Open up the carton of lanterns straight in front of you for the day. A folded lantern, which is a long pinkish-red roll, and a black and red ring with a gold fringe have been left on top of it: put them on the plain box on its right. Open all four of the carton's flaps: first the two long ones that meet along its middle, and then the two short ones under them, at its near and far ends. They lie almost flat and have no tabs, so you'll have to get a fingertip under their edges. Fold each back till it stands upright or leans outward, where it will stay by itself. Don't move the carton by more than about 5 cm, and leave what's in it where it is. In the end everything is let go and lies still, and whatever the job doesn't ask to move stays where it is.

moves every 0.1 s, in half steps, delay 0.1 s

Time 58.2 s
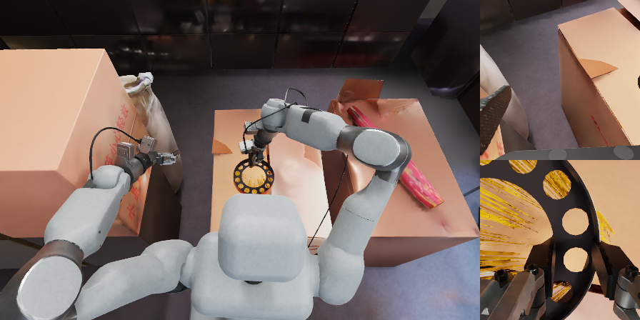C559 R519745390480598494477501597031e594634335 L443708385527559576595494471100e426615252

R650458601512522505490e571498460
R733440628518532505490e599502439
R809440618518540503490e616510421
R706464565509526502490e572510449
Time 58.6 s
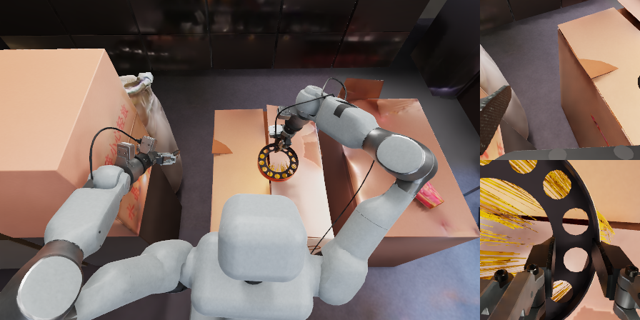C559 R554737408477597505492493599031e608635327 L443708385527559576595494471100e426615252

R735476531506528500490e576518441
R814490489504532499490e598534416
R758496491504532499490e581530430
R739518447500528500490e568536434
